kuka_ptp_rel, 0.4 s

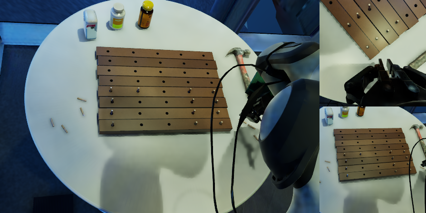R joints -20 28 -13 -116 32 139 71, 528 -287 84, 15 19 -97, 80 -60 0, 17. Camera 105 192 850, 48 -22 -85, -6 -98 21

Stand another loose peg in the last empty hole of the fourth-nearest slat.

PTP_REL {A1 -11.50, A2 7.01, A3 3.40, A4 8.61, A5 8.53, A6 -11.45, A7 -13.20}
GRIP(17.3)
